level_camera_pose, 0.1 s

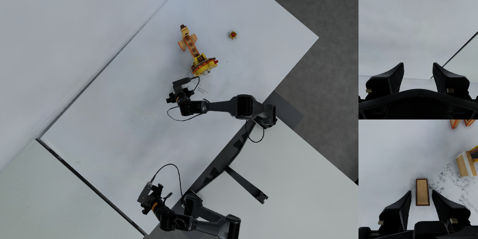R -11 1311 198, -16 90 41, 94 1 33, 50. L -155 1171 -283, -48 83 29, -52 0 -86, 56. Camera 1340, 0 100 4, 100 0 0
R497828300484590541594501533050 L461793179452583529448500414056

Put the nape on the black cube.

R498828300485590541595501532051 L461793179452583529448500414057
